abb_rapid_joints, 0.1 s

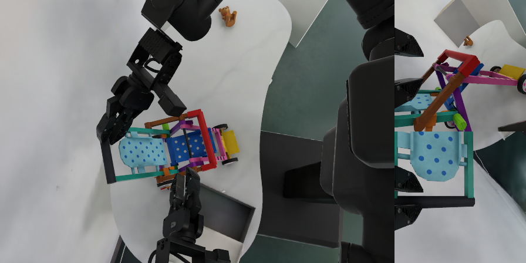R joints -113 -36 121 -97 -31 -2 10, 571 76 358, 41 76 -50, 52 26 82, 20. L joints 29 112 17 -125 -58 -23 22, 369 118 304, 18 -84 -51, 58 51 -64, 35. Camera 329 160 963, 5 -23 -97, -98 -21 0
T_ROB_R: MoveAbsJ [-113.3,-36.0,120.7,-97.4,-30.9,-2.4,10.4], vmax, fine, tool0;
T_ROB_R: g_MoveTo 20.0;
T_ROB_L: MoveAbsJ [28.7,112.0,17.2,-124.8,-58.3,-22.9,22.4], vmax, fine, tool0;
T_ROB_L: g_MoveTo 35.2;

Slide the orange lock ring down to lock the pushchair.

T_ROB_R: g_MoveTo 0.0;
T_ROB_L: MoveAbsJ [30.4,111.6,15.8,-118.1,-53.5,-26.3,28.5], vmax, fine, tool0;
T_ROB_L: g_MoveTo 35.7;
